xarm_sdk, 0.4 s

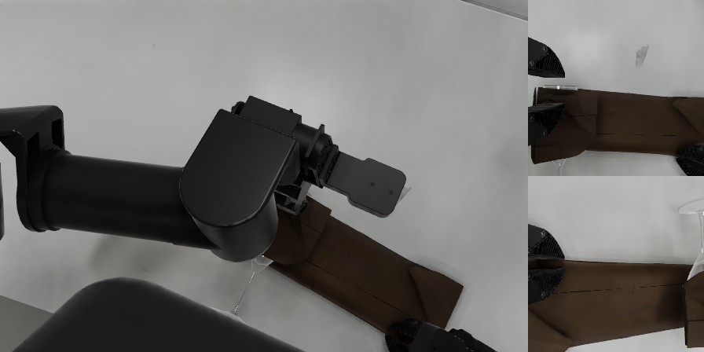R 142 -202 25, 9 49 -87, 99 -17 1, 9. L 290 -3 133, 0 -17 -99, -99 11 -2, 30. Camera 144 4 966, 17 6 -98, 31 -95 0
right.set_servo_cartesian([142.3, -201.8, 24.8, 179.4, -29.8, 80.5])
right.set_gripper_position(75)
left.set_servo_cartesian([290.3, -3.5, 132.6, -178.9, -9.7, -96.4])
left.set_gripper_position(239)

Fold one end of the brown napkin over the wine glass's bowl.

right.set_servo_cartesian([147.2, -177.5, 84.0, 180.3, -30.1, 80.5])
right.set_gripper_position(0)
left.set_servo_cartesian([309.3, 56.1, 140.0, -178.8, -9.6, -96.1])
left.set_gripper_position(242)
